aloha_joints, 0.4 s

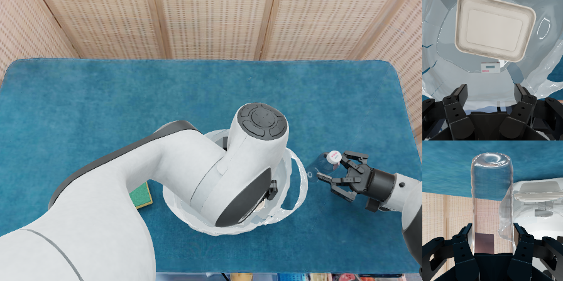R joints -6 37 -31 -129 84 82 -29, 471 -309 102, 39 90 -21, -92 40 0, 53. L joints -33 1 -8 -136 -7 131 -84, 350 -72 177, -14 -1 -99, 6 -100 0, 68. Camera 217 -9 848, 38 2 -92, 7 -100 1
[-0.571, 0.025, -0.139, -2.366, -0.123, 2.286, -1.470, 0.80, -0.101, 0.644, -0.541, -2.247, 1.472, 1.433, -0.504, 0.62]

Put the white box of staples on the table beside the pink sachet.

[-0.589, 0.131, -0.142, -2.446, -0.132, 2.476, -1.483, 0.80, -0.101, 0.644, -0.541, -2.247, 1.472, 1.433, -0.504, 0.15]
